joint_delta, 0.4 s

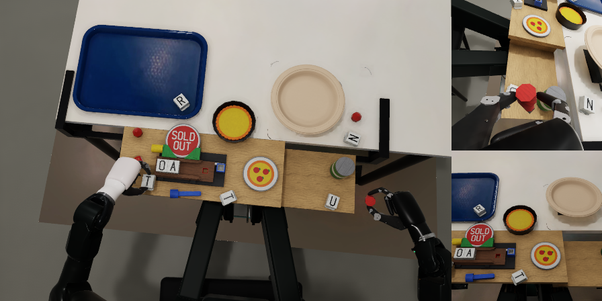R joints 1 -51 -8 -12 -1 0 29, 371 -328 119, 18 71 -68, 96 2 27, 24, tips 0 100 182, 1 140 180, -8 100 123, -30 101 120, -51 110 120. L joints -9 43 3 -18 35 -3 -49, 374 305 59, -3 -50 -86, 100 -5 0, 35, tips 12 103 185, 12 154 185, 14 106 127, 37 110 123, 59 116 121. Camera 226 54 1233, 22 2 -98, 9 -100 0

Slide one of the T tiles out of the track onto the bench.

R500500500500500500500485t500499500i500500500 L523502503544505453544485t500500500i500500500
